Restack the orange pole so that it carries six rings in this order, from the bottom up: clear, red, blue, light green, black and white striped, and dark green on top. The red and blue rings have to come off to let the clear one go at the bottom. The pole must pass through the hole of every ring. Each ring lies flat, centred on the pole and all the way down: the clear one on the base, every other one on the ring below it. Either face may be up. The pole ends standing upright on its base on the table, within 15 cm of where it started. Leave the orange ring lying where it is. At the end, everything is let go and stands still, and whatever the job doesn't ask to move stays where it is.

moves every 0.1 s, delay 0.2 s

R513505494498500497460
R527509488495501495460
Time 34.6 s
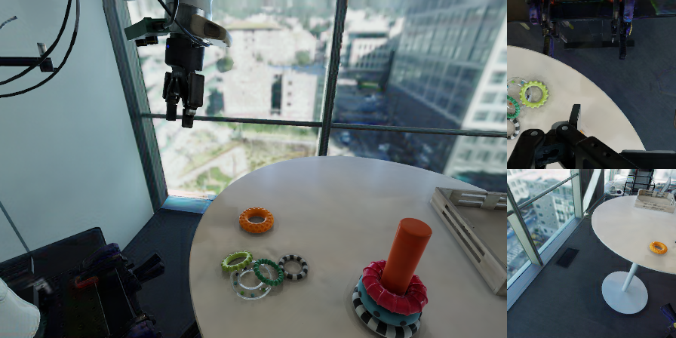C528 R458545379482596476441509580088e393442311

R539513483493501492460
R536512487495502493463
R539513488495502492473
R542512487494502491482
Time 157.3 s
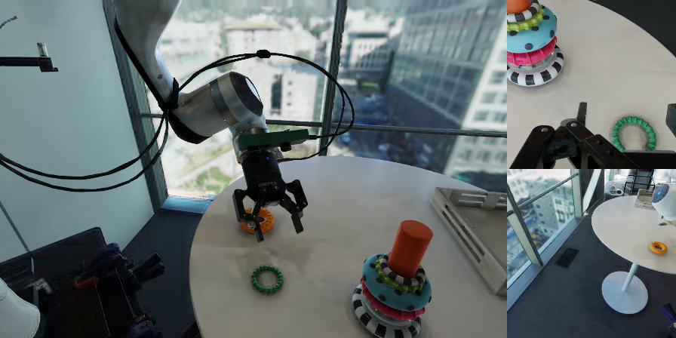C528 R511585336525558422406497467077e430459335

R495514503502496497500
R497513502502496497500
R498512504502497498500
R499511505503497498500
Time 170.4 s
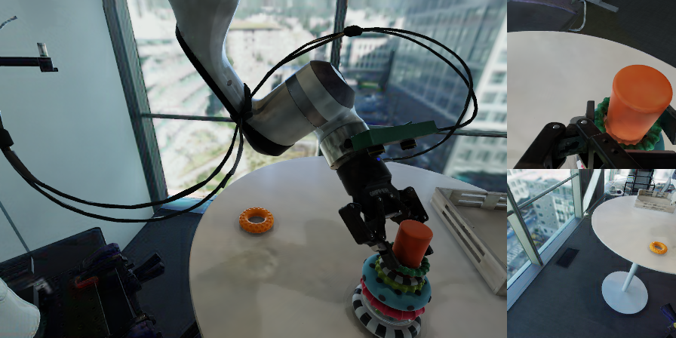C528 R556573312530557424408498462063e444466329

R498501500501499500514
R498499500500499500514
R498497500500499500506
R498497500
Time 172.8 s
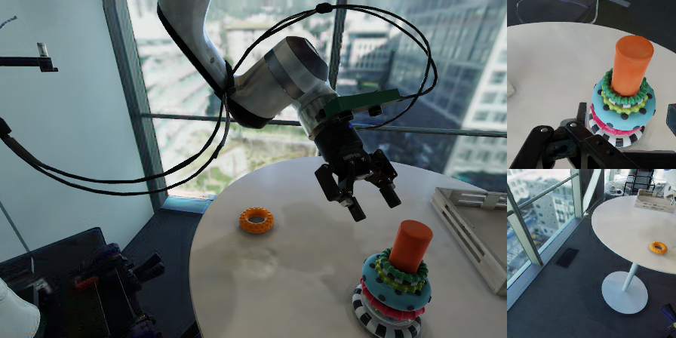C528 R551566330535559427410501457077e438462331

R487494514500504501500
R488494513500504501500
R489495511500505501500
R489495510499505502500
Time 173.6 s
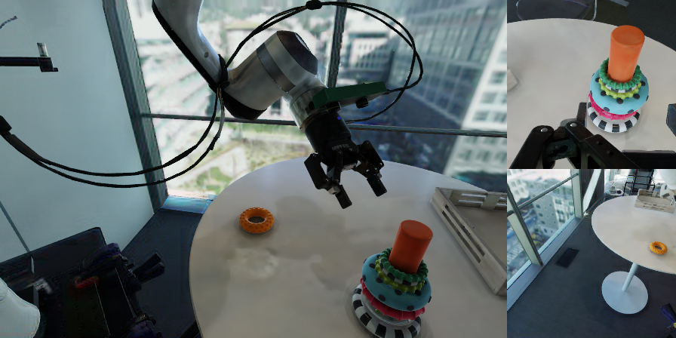C528 R547564336535559427409501458077e436461332

R493498503500505501500
R493498502500505501500
R493498502499505502500
R495498503499504501500
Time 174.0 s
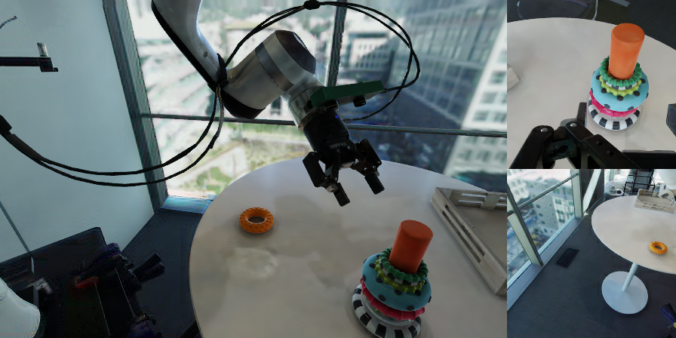C528 R547564337535559427409501458077e436461333

R498499503
R500501502
R502503500
R503503499
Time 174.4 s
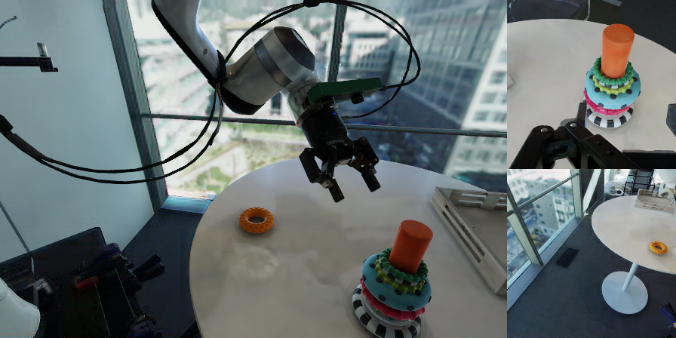C528 R545562337532559426408501461077e436461333

R503503499
R502502499
R502500499
hold
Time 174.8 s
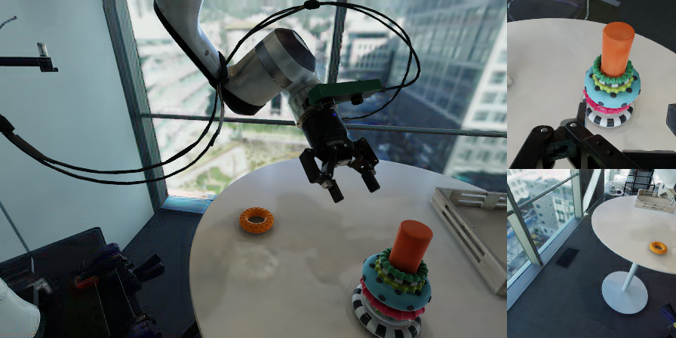C528 R545563338531559425408500462077e436462334

hold
hold
hold
hold
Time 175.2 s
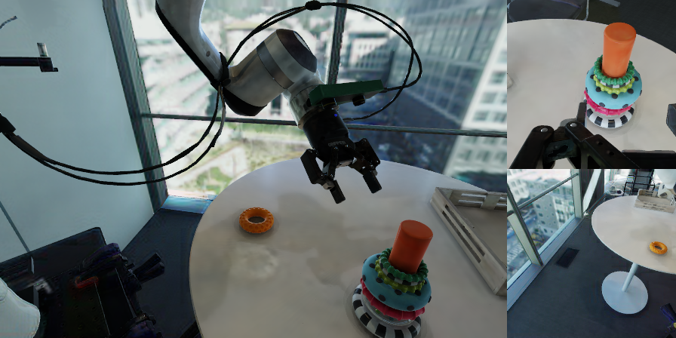C528 R546563337531558425408500462077e437462334

hold
hold
hold
hold
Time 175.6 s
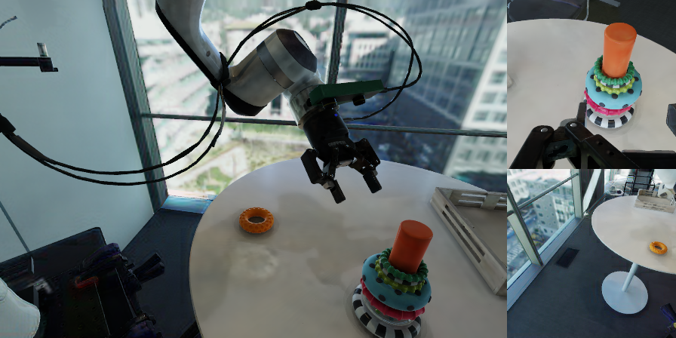C528 R546563337531558425408500462077e437462334

hold
hold
hold
hold
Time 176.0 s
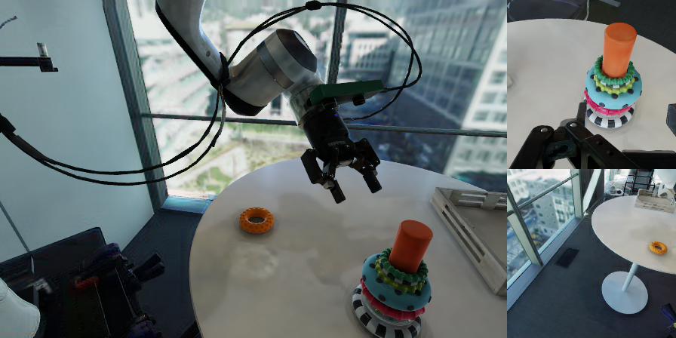C528 R546563337531558425408500462077e437462334

hold
hold
hold
hold
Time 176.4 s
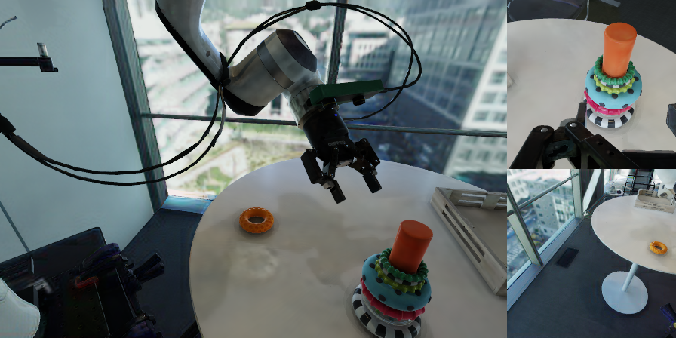C528 R546563337531558425408500462077e437462334

done
